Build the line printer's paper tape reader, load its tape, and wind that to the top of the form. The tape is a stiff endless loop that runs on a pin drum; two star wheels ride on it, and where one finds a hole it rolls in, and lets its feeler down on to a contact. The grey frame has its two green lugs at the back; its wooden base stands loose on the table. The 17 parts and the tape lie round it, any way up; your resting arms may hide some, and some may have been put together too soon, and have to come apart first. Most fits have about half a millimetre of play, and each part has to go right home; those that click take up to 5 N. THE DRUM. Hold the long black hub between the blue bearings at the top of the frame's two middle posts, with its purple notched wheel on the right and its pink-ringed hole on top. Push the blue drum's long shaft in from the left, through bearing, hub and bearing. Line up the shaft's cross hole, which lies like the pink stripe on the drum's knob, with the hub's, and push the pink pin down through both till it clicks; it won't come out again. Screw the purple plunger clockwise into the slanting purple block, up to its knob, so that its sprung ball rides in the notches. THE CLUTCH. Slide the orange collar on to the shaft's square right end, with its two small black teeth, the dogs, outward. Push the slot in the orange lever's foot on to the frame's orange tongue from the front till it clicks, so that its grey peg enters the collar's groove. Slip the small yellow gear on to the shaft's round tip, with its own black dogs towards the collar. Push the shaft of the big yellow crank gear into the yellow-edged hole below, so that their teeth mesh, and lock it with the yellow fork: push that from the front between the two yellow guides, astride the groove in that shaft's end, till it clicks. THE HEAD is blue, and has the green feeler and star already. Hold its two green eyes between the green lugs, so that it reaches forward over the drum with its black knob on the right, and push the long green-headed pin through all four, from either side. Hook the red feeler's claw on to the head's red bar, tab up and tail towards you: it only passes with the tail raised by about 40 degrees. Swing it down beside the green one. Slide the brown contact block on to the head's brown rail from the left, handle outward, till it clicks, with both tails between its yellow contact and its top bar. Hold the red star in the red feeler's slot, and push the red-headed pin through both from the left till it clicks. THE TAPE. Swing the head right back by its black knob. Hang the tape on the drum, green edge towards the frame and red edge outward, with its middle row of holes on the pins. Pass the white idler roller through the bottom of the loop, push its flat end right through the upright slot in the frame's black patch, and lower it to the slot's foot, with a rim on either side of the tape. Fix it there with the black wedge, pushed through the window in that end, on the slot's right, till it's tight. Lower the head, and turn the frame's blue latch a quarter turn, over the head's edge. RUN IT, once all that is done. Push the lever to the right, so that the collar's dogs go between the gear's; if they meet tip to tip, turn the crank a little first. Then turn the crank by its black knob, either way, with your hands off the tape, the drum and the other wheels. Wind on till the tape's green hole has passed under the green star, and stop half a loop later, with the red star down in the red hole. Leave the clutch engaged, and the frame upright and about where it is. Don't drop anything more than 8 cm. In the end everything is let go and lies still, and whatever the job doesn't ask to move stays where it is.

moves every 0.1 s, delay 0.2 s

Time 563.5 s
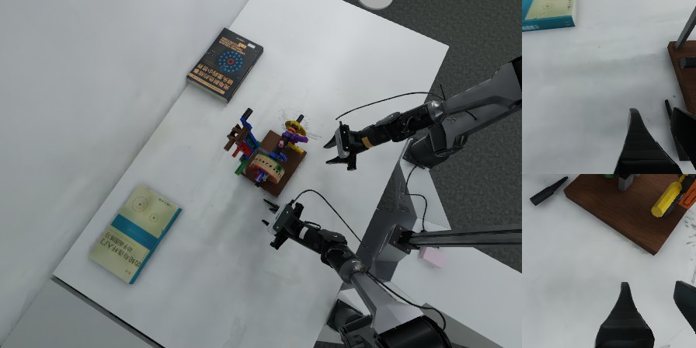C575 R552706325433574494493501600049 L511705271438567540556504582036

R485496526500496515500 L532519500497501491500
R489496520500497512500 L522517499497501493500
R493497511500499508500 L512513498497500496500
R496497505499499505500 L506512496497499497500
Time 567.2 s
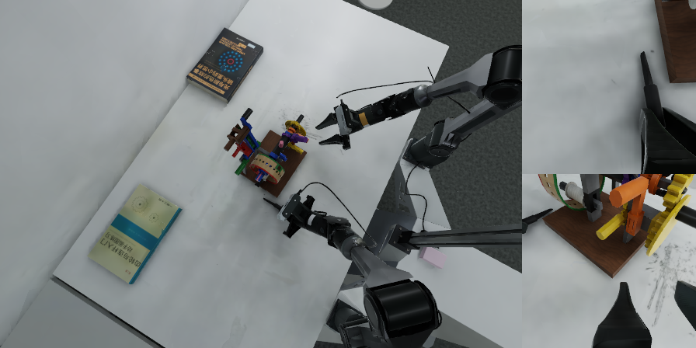C575 R547705334421561490487500599049 L517719276444576534557506582012

hold
hold
hold
L500491500
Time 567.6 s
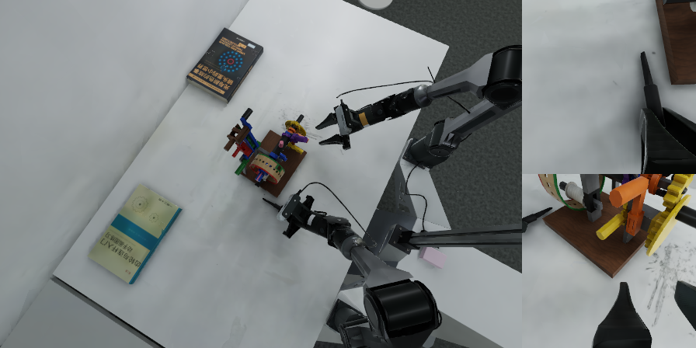C575 R547705334421561490487500599049 L517718276443575533557507582012

L500482499
L504481496506495501490
L509484494513489501490
L516490495522485499490
L520492497529485498490
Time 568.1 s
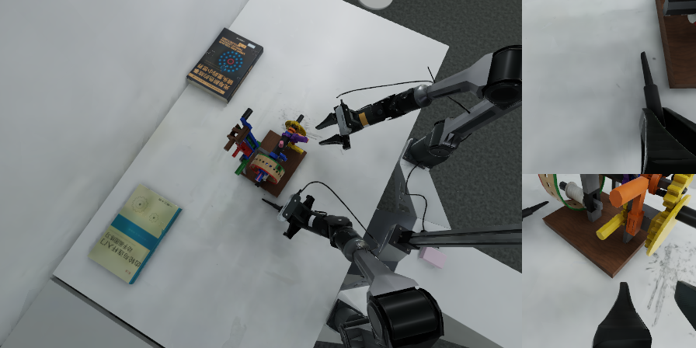C575 R547705334421561490487500599049 L518714274440573533550501587012

L525490510536491495490
L529487522540496492490
L534487535538504488490
L537489543534511487490
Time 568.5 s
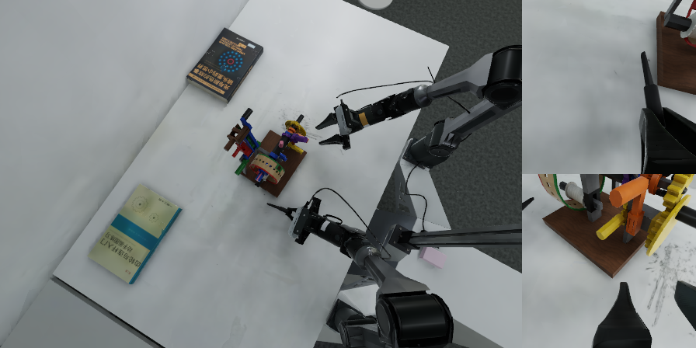C575 R547705334421561490487500599049 L525711277438560551538466586012

L536493543526515487490
L535495540520516487490
L529497534515515488490
L521497531512513489490
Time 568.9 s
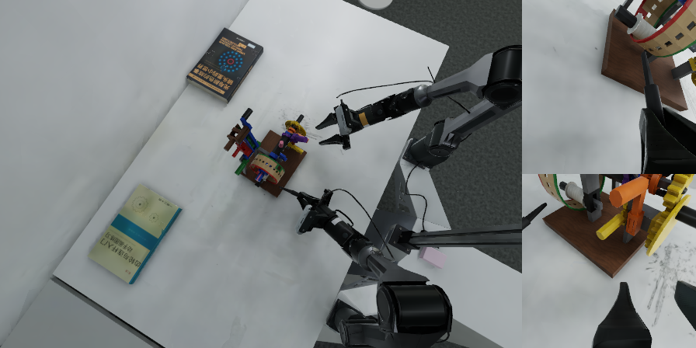C575 R547705334421561490487500599049 L534709289452550572541440569012

L506497526508509493490
L494497522504506496490
L487498517502503499490
L487500513
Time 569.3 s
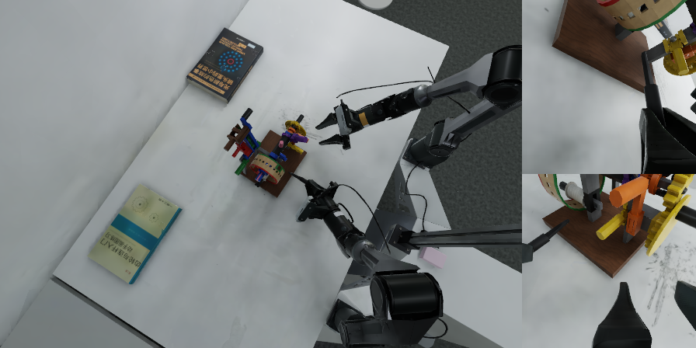C575 R547705334421561490487500599049 L537708298465546582541429558012

L493503506
L498503502
L501503500
L502503500
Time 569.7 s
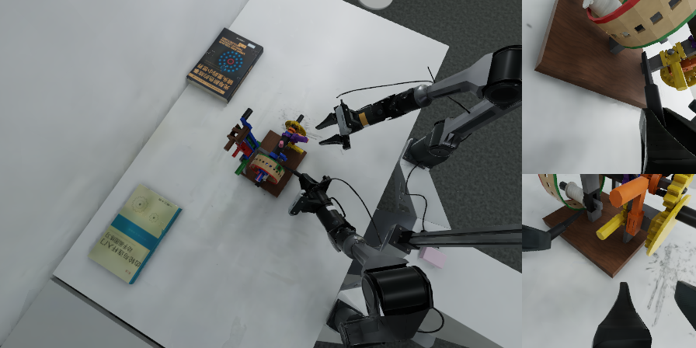C575 R547705334421561490487500599049 L534708301465545582542429556012

L502502500
L502502500
L502502500
hold
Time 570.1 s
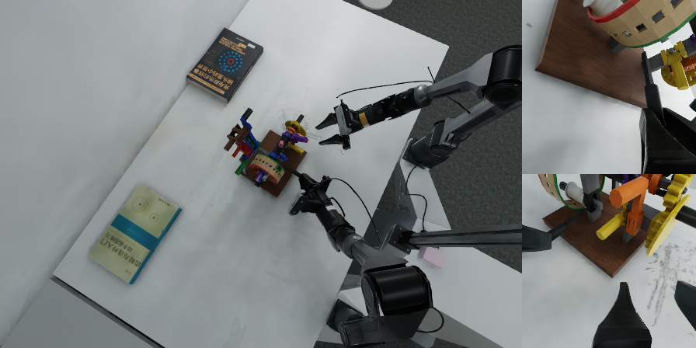C575 R547705334421561490487500599049 L534708301466546582542429557012

hold
hold
L496500502498500500490
L492501504497500500490
L492501503497500500490
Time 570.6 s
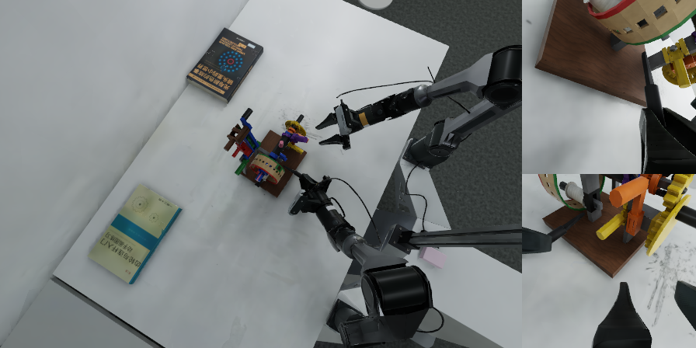C575 R547705334421561490487500599049 L534709302466547582541430558012

L493500503
L494500503
L493499504
L493500504
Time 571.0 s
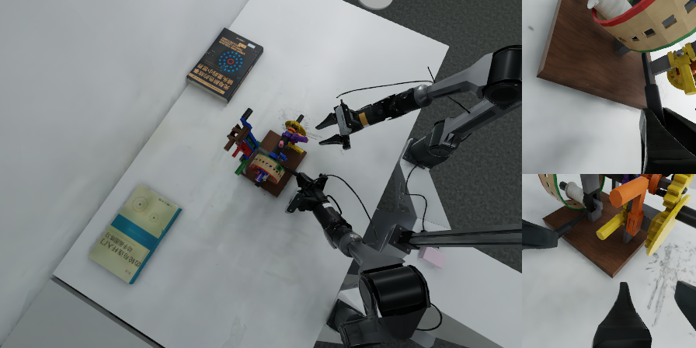C575 R547705334421561490487500599049 L531709303466549581541430559012

L493500504
L496500503
L498500501
hold
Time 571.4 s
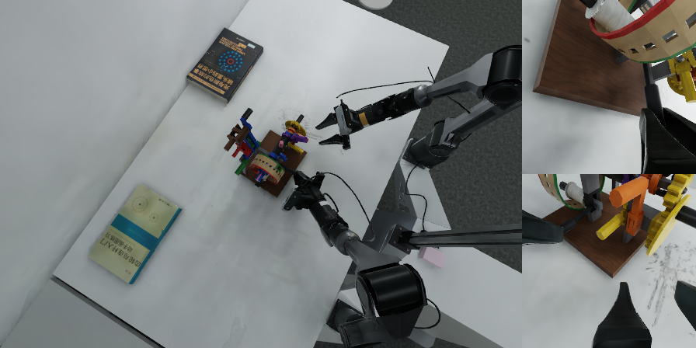C575 R547705334421561490487500599049 L529709304466549581541431559012

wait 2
L499501501
L497500502
L497500502
L496500502
L497500502
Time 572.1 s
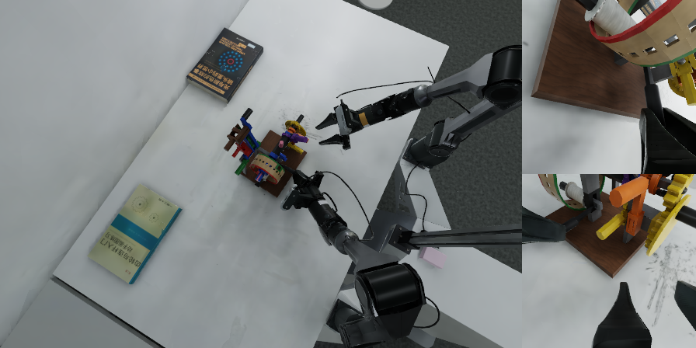C575 R547705334421561490487500599049 L529709305466549581541431559012

L497500502
L496500503499501500490
L494500504
L493500504
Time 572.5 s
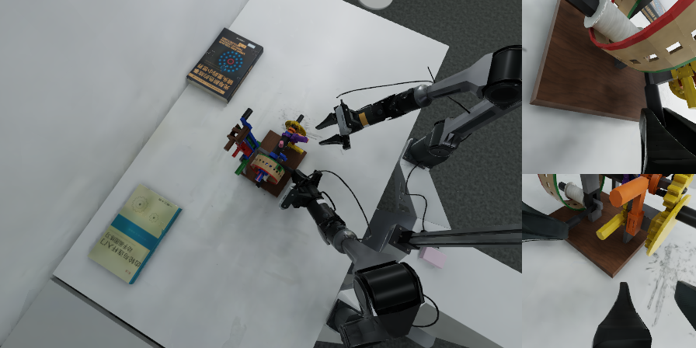C575 R547705334421561490487500599049 L527709305467549581542431559012

L493500504
L494500503
L494500503
L494501504
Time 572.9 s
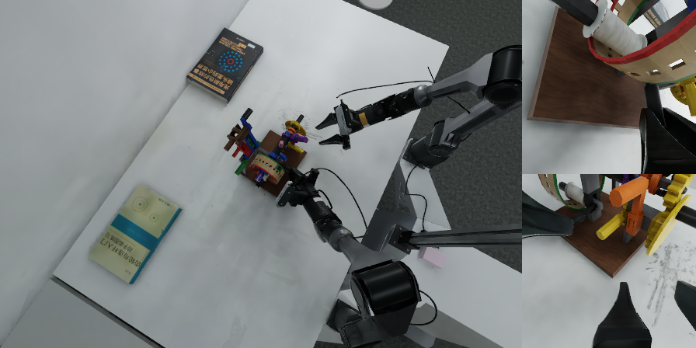C575 R547705334421561490487500599049 L525709307467549581542431559012

L495500503
L495500503
L496500502
L496500502
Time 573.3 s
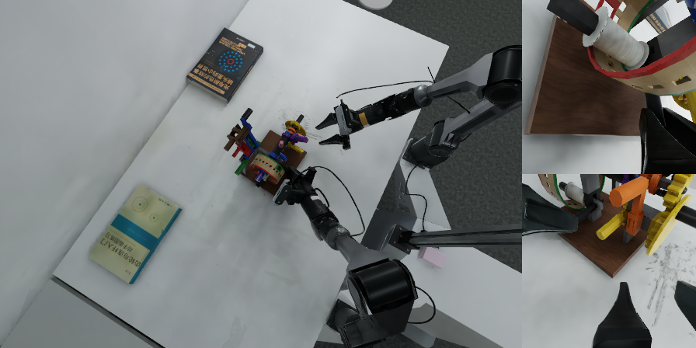C575 R547705334421561490487500599049 L524709308467549581542432559012

L496500502
L496500502
L496500502
L495500503
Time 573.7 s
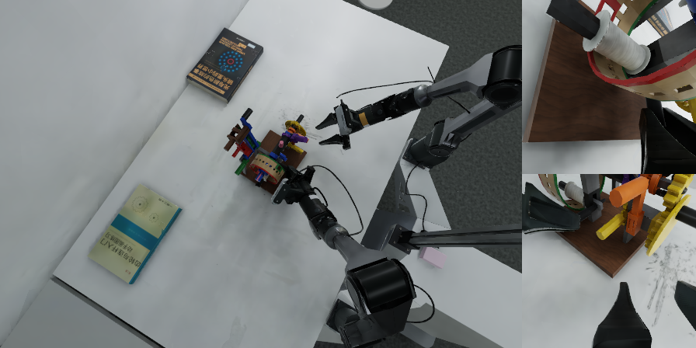C575 R547705334421561490487500599049 L523709308468550581543432559012

L500500500
hold
hold
hold
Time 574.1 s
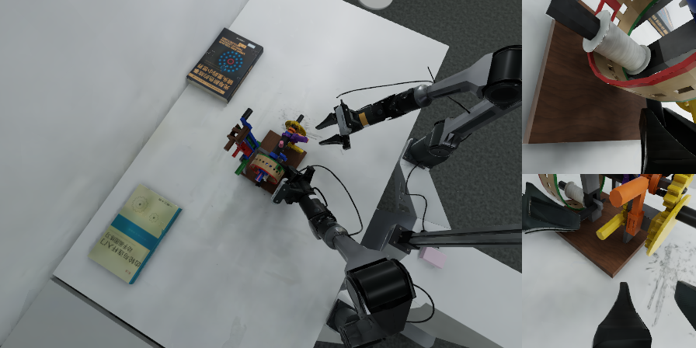C575 R547705334421561490487500599049 L523709308468550581543432559012

L497500502
L494500504499499500490
L495499504
L493499504
L500500500
L500500500
hold
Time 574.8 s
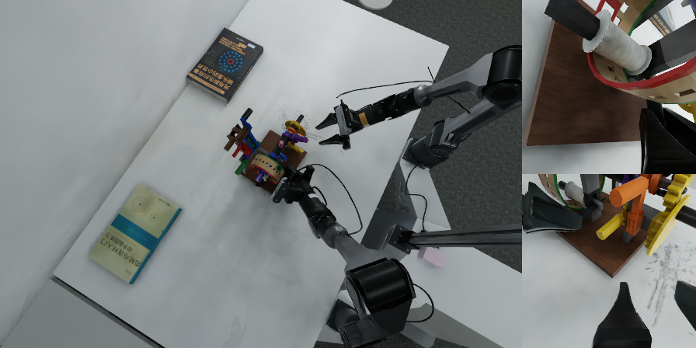C575 R547705334421561490487500599049 L523709309468551580542432560012

hold
L497499502499500499490
L497499503
L498499504
L500500500
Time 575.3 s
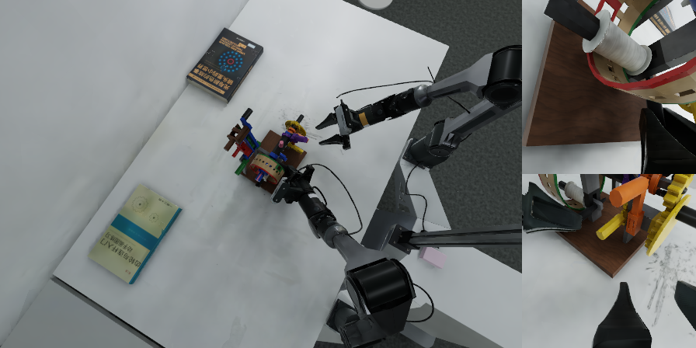C575 R547705334421561490487500599049 L523709309468551580542432560012

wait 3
R498491499499501503500
R497481499498503506500
R494466498495505511500 L500499500500500500516
R491452498492508515500 L500499500500500500516
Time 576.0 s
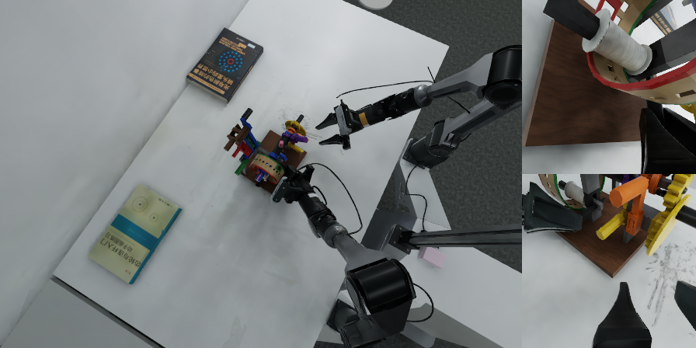C575 R547704334421560490488500599049 L523709309468552580542433561012

R487439496485511520500 L501498496500500500512
R485430495480513523500 L503496493
R484429494472514524494 L505493487
R483430494467514523494 L507489482
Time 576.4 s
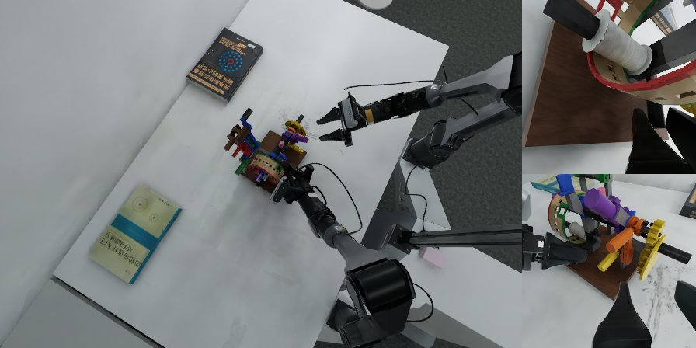C575 R544688333411545493497510599049 L523709308468552579542433561027

R479434494463512522493 L509487480
R476436494461510522500 L509487479
R472438493459508521495 L506486473498496496500
R469440493459507521500 L503485467496492492500
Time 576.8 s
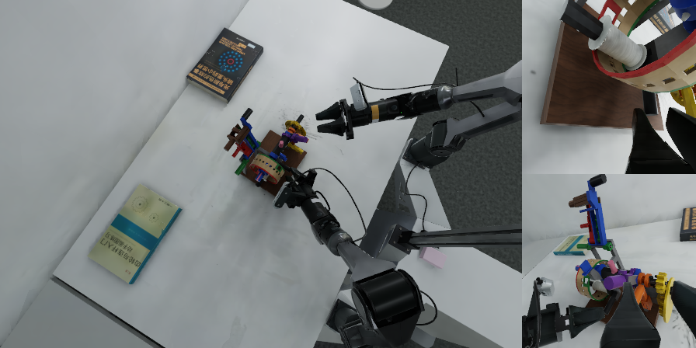C575 R536667331402519495505552586040 L525705302468552579542432561027

R464447493458505519500 L499483458494486484500
R461454494458504517500 L497482450494482479500
R458462495459502516495 L495483446495478472500
R457467495459502515495 L493485444497476467500
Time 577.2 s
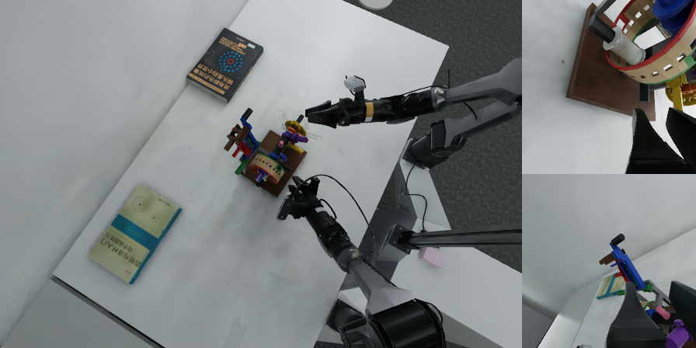C575 R525653329400498497497584554037 L524698290466561572521431569027

R456479496465502512500 L492487447501475463500
R455489497470501510500 L493488450504475461500
R459501499479501506500 L494486457509478462500
R464508500485501503500 L494482464513479464500
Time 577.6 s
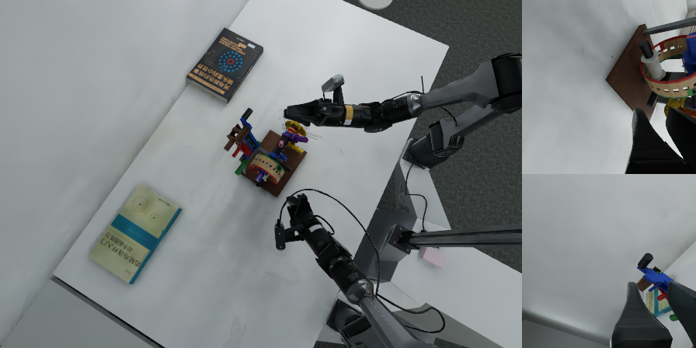C575 R511648328401487502488597523033 L520693274470573562477432569027

R474509501492501502500 L494480468517480466500
R480507501495501502500 L494479470519479467500
R489501500498501502500 L494477473523480469500
R495495500 L495478475525481470500
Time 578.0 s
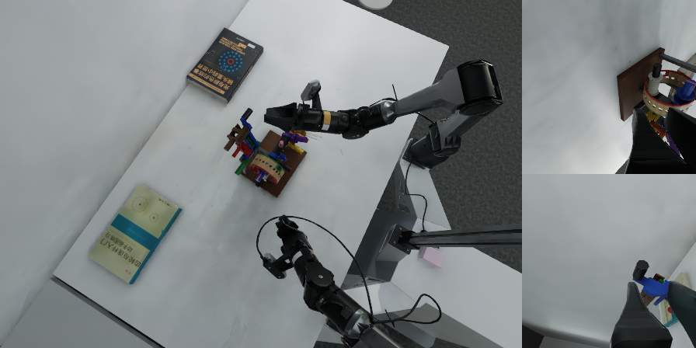C575 R501654328401488505488599511033 L514686261482570569431441542027

R498492499 L497480479525483474500
R499492499 L498481483524485478500
R499492499 L499484487521488484500
R499492499 L500486490519491488500
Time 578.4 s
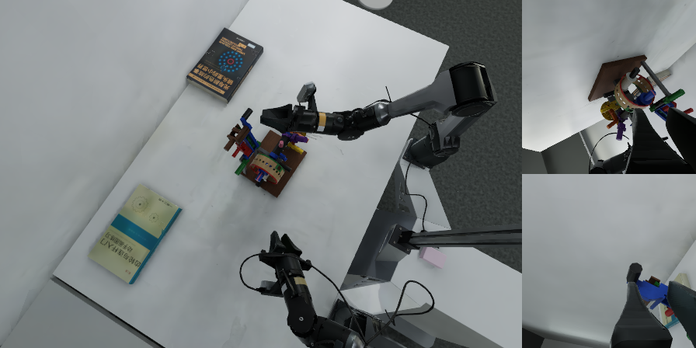C575 R500655328401488505488599510033 L510680252483556581410458510027

R499493499 L502490495513495493500
R500495499 L503494500507498497500
R500497500 L504498502503500499500
L504499502
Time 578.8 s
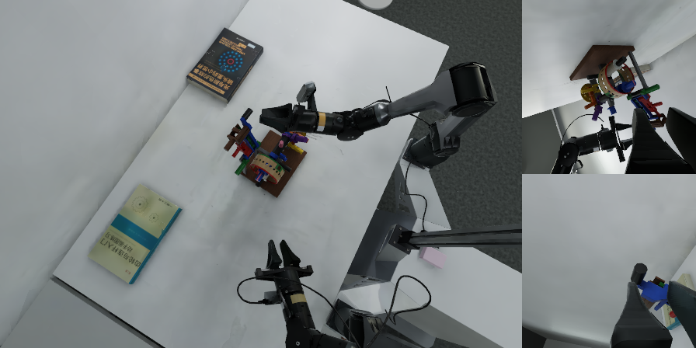C575 R500653328401486505487599510033 L509677250480548586407464499027

L505499502
L504499502
L504499502
L503499502
L502499501
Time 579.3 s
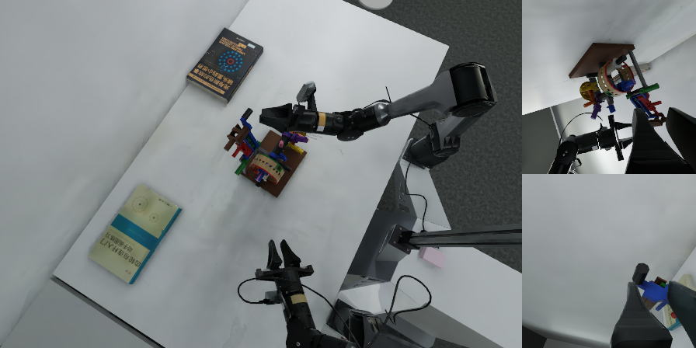C575 R500653328401486505486599510033 L509677250481547586406465498027

hold
hold
hold
hold
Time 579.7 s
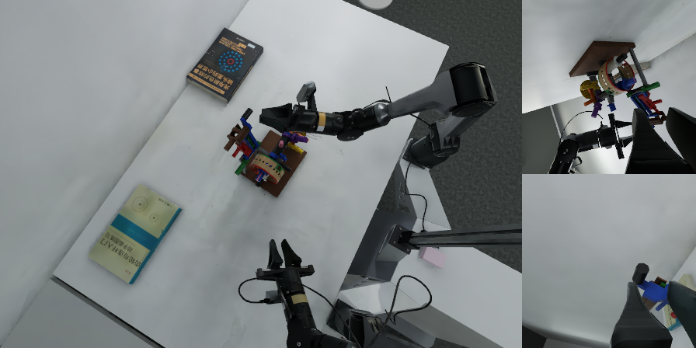C575 R500653328401486505486599510033 L510677250481547586406465498027

R492498500
R486497499
R486499499
R486505499
R487508499499499497500
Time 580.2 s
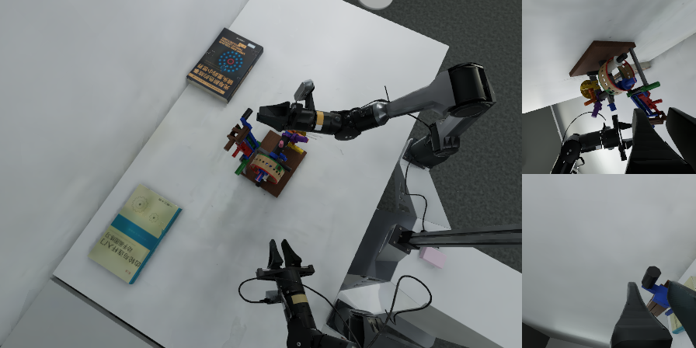C575 R497649328402483506483598510033 L510677250481547586406465498027

R487508499
R488507500
R490507499
R491507499
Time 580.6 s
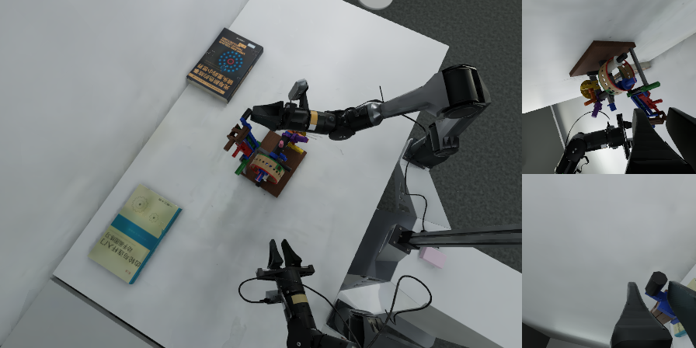C575 R493649328402483505483598510033 L510677250481547586406465498027

R491506499
R491506499
R494507499
R496508499
